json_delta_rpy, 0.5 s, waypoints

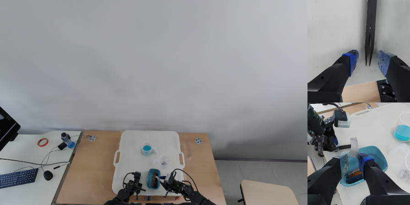R 241 -53 173, 44 83 -34, 88 -47 0, 11. L 240 107 12, 34 -9 -94, -27 -96 0, 27. Camera -88 14 1238, 70 -1 -72, 1 -100 3

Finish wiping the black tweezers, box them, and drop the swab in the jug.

{"right": {"position": {"x": 0.2, "y": 0.9, "z": 0.8}, "rotation": {"roll": 0.2, "pitch": -0.3, "yaw": -0.1}, "grip": 0.00}, "left": {"position": {"x": 6.0, "y": -1.9, "z": 12.0}, "rotation": {"roll": 0.2, "pitch": 0.4, "yaw": 0.0}, "grip": 0.31}}
